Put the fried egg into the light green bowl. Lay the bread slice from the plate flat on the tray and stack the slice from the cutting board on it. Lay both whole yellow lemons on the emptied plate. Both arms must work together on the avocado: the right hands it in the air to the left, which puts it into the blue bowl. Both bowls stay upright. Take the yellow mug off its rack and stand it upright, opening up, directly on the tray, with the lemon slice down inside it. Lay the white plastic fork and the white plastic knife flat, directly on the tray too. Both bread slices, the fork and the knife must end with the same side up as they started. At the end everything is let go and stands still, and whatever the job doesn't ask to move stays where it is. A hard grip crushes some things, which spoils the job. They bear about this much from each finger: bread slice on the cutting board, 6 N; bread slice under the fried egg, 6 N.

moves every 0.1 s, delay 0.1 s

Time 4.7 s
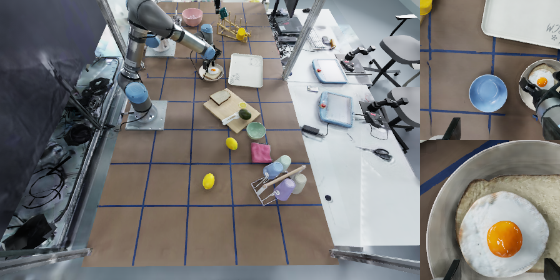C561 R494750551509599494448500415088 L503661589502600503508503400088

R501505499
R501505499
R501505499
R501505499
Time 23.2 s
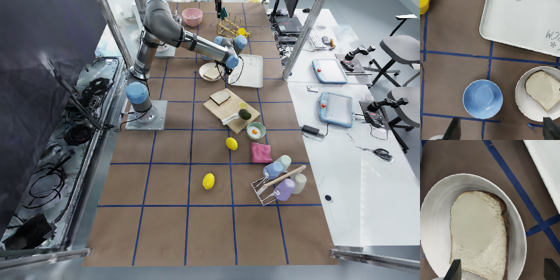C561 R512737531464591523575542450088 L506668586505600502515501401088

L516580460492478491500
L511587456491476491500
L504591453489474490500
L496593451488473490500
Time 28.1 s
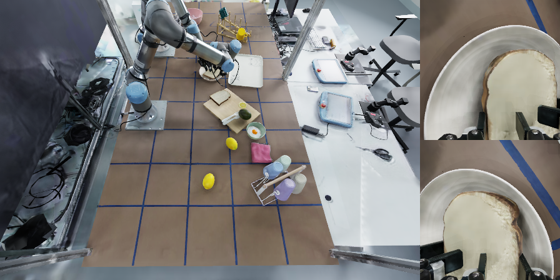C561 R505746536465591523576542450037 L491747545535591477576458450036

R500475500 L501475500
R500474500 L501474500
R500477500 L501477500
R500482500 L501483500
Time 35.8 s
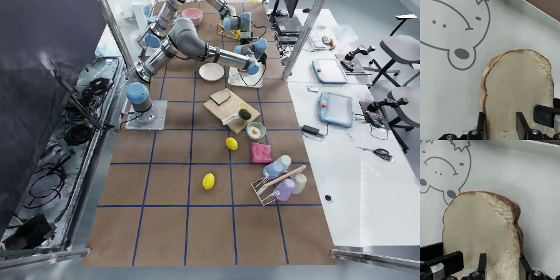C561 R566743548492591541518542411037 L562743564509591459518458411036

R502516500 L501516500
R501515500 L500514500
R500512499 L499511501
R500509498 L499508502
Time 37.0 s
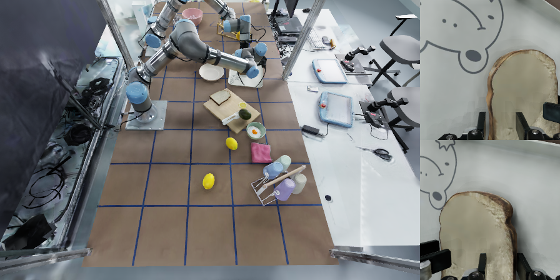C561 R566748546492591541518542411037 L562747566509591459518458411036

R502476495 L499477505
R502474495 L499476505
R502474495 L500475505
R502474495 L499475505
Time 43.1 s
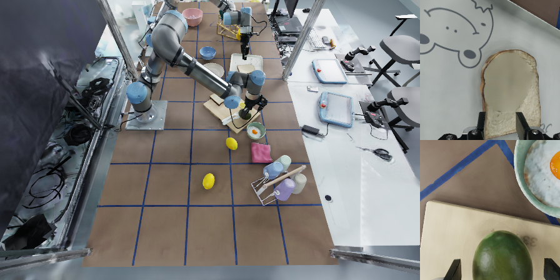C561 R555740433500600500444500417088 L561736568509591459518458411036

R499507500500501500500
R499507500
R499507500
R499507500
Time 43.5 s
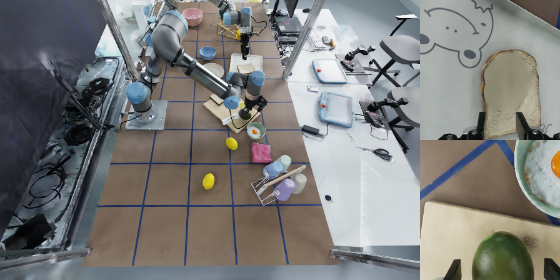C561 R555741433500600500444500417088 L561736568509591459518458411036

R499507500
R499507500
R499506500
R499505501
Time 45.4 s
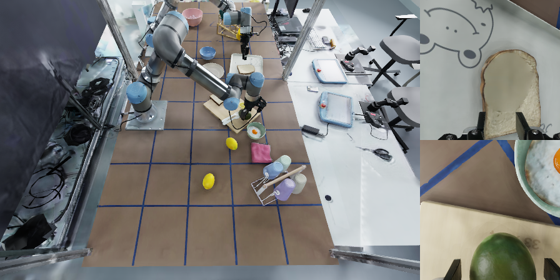C561 R555743433500600500443500418088 L561736568509591459518458411036

hold
R501500500500500500460
R501499500500500500460
R501499500500500500460
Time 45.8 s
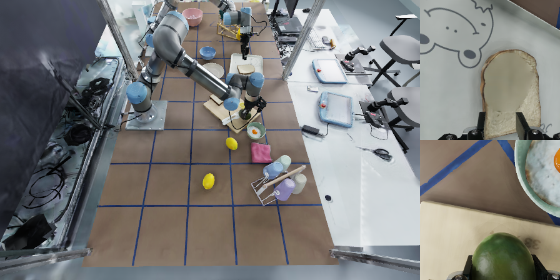C561 R555743433500600500443500418062 L561736568509591459518458411036

R501493500500500500460
R500487500
R500482500
R500476500
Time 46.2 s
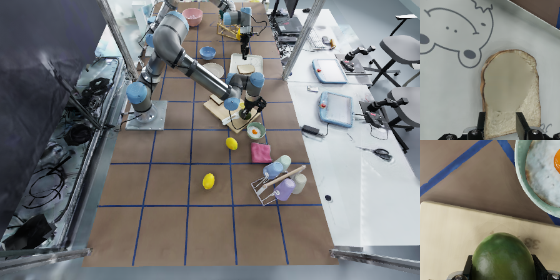C561 R555743433500600500443500418062 L561736568509591459518458411036

R501478500
R501483500
R501489500
R500493500
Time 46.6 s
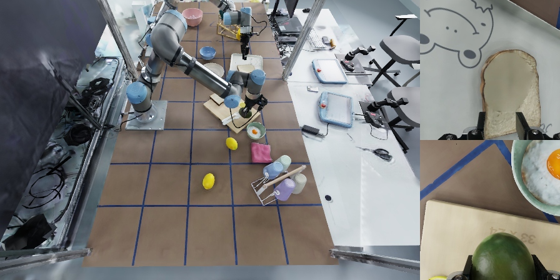C561 R555738433499600501443500418062 L561736568509591459518458411036

R500495500
R500496500
R500496500
R500497500
R500497500
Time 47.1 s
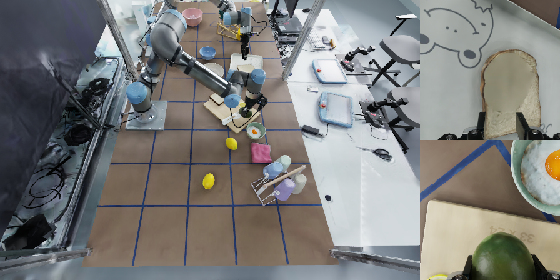C561 R555737433500600500443500418062 L561736568509591459518458411036

R500498500
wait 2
L497495497500502499500
L487482488500508493500
L472462475500517485500
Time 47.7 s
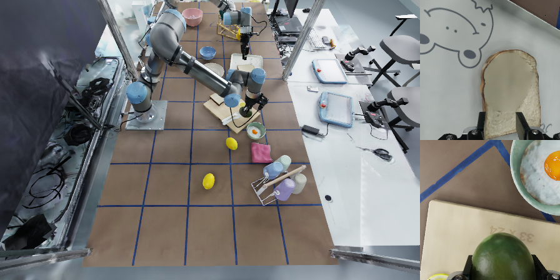C561 R555737433500600500443500418062 L561736568509591459518458411036

L451440460500526475500
L429422448501535466500
L408411440502543458500
L422429452502535466500
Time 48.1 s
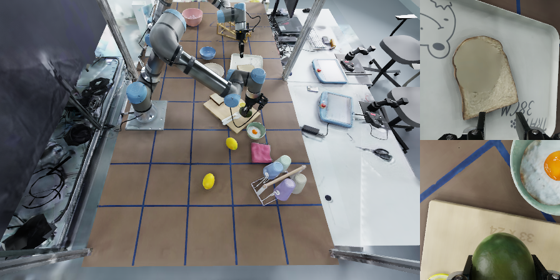C561 R555737433500600500443500418062 L551724560517588457493457410036

L409429452503537462500
L398432454504538460500
L417448464504530468500
L408450465505532465500
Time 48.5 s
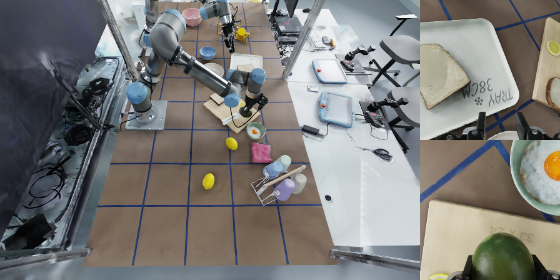C561 R555737433500600500443500418062 L530706548530582451453468418036

L407456469505531466500
L410462472505529467500
L425471479504523473500
L447481486503516481500
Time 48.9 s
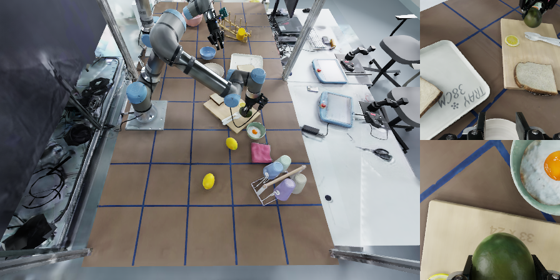C561 R555737433500600500443500418062 L509695540539575446427489432036

L468489492502509489500
L483495496501505494500
L491498498500503497500
L496499499
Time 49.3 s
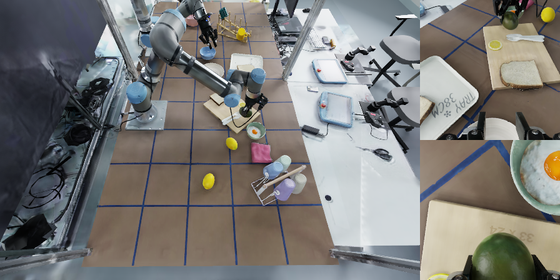C561 R555737433500600500443500418062 L499691537542571443420499440036

L498500499
hold
hold
hold
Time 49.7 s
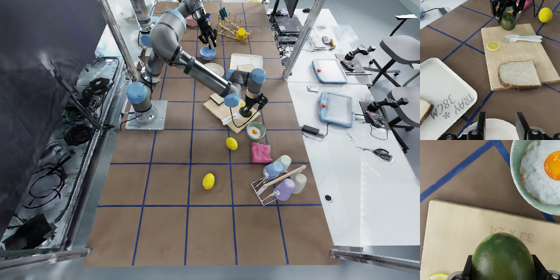C561 R555737433500600500443500418062 L498691537542570443419500441036

R498498512502501501490
R490492545507503503490
R476483592514506506490
R457469642521511511490
R460472625518509510490
R468478594514507508490
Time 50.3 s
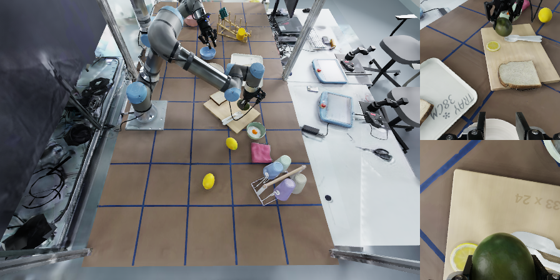C561 R550733451496599510440506421062 L498691537542570443419500441036

R452470614516510512490
R430458641519513518490
R437463622517511516490
R450470593512508513490
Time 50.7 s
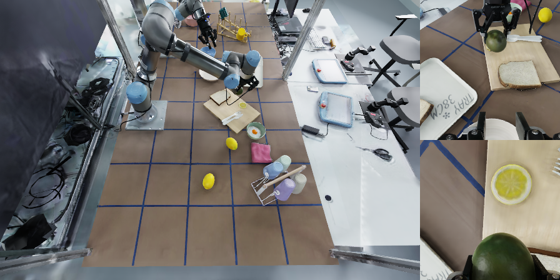C561 R539726480488596525433510427062 L498691537542570443419500441036

R436463601513510517490
R422455610513511521490
R433461593511510519490
R429459591510510520490
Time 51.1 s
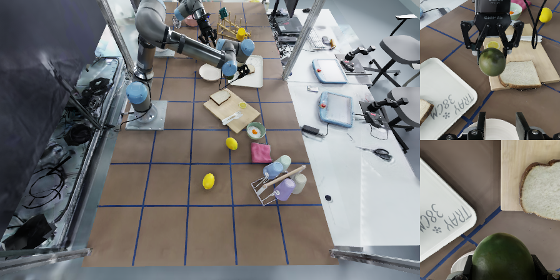C561 R523718505477590537425508434062 L498691537542570443419500441036

R441466571508508517490
R457476550505506512490
R472484531503504508490
R484491517502502504490
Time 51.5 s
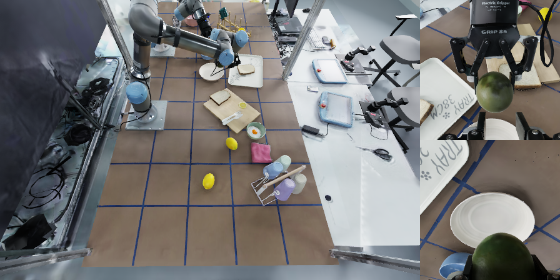C561 R509709523468583545420501440062 L498691537542570443419500441036

R492495508
R496498504
R498499502
R499499501
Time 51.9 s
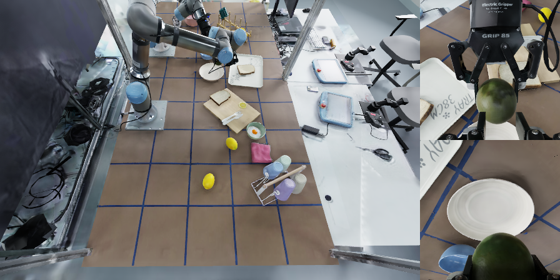C561 R506708526466582546419500441062 L498691537542570443419500441036

hold
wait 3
L502504497500499500540
L505508493500500500540
L507512490500500500540
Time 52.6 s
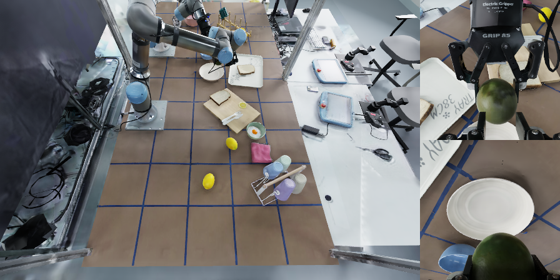C561 R506708526466582546419500441062 L498692536542570443419500441036

L508514488500500500540
L509514488500500500540
L508513488500500500529
L508512489500500500514
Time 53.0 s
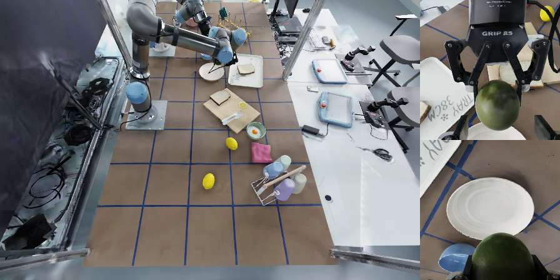C561 R506708526466582546419500441062 L500695534542571443419500441075

L506510491500500500512
L506509492500500500508
L505509492
L505508493
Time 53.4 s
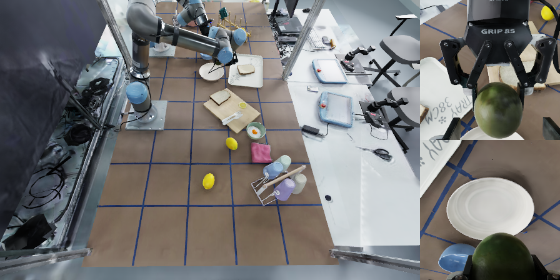C561 R506708526466582546419500441062 L502698532542571443419500441088

L505507493
L505507493
L504506494
L504505494
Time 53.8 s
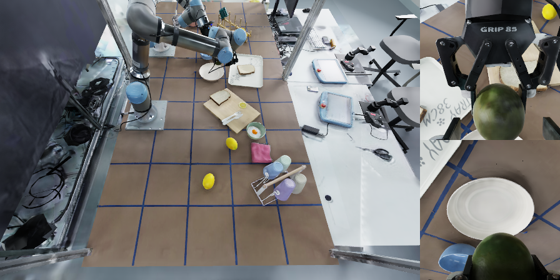C561 R506708526466582546419500441062 L503700530542571443419500441088

L503505495
L503504496
L503504496
L503503496
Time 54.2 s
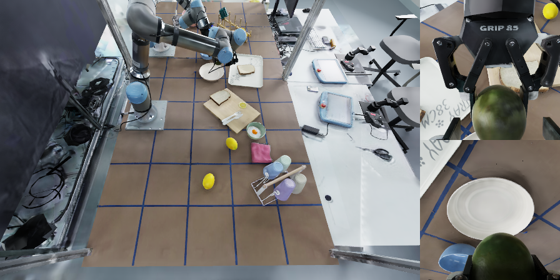C561 R506708526466582546419500441062 L504701529542571443419500441088

L503503497
L502503497
L502502497
L502502497
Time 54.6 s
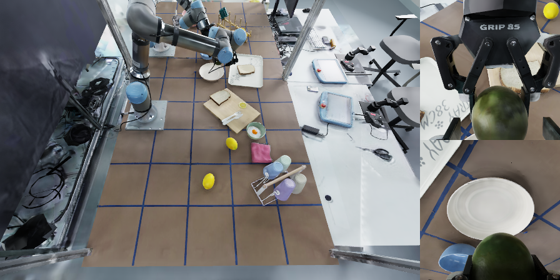C561 R506708526466582546419500441062 L504702528542571443419500441088

L502502497
L502502497
L502502497
L502502497
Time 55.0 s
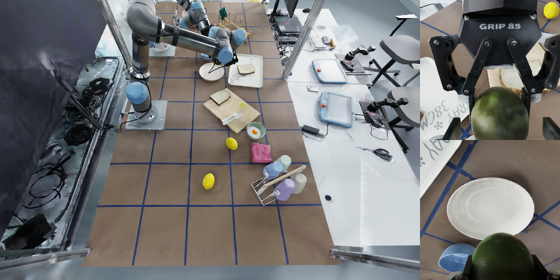C561 R506708526466582546419500441062 L505703528542571443419500441088

L502502497
L502502497
L502502498
L501501498
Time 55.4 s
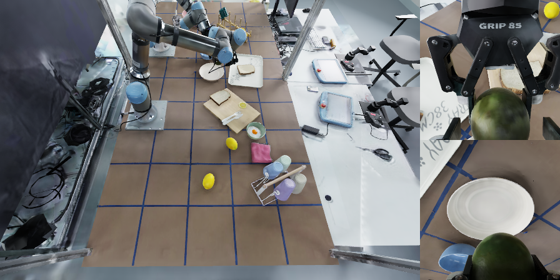C561 R506708526466582546419500441062 L505703527542571443419500441088

hold
hold
hold
hold
L500499499500500500460
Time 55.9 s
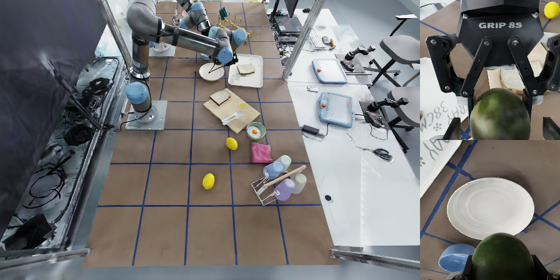C561 R506708526466582546419500441062 L505704527542571443419500441088

L500499500500500500460
L500500500500500500460
hold
L500500500500500500460
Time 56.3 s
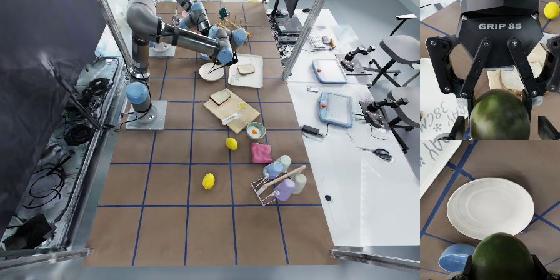C561 R506708526466582546419500441062 L505703527542571443419500441072

L500500500500500500460
L500500500500500500460
L500500500500500500460
R500499501500500500527 L500500500500500500460
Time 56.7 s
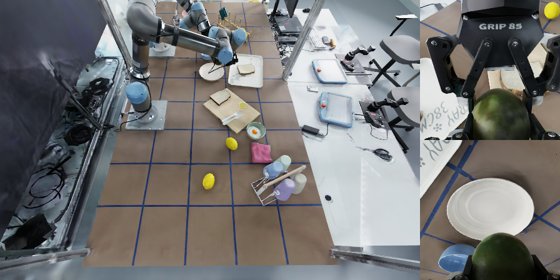C561 R506708526466582546420500441062 L505703527542571443420500441060

R500499500500500500527
R502494498500500500527
R504489495500500500527
R506484491500500500521
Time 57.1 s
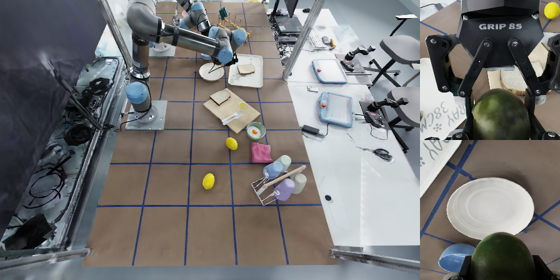C561 R506707526466582546419500441075 L505703527542571443420500441060

R508481489500500500505
R508481489
R508481489
R508480488
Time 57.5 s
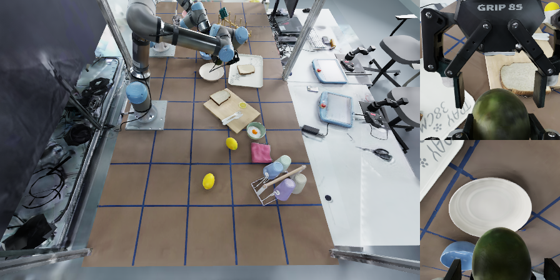C561 R507704524465581547419500441088 L505703527542571443420500441060

R509480488
R509479487
R509479488
R507484490
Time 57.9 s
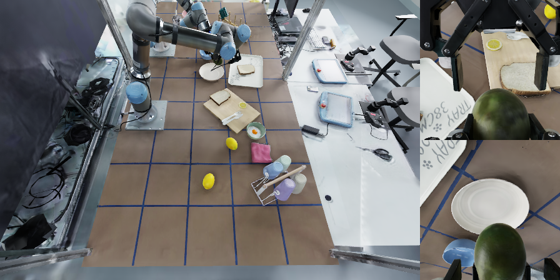C561 R509700522465581547419500441088 L505703527542571443420500441060

R504489493
R503493496
R501496497
R501497498
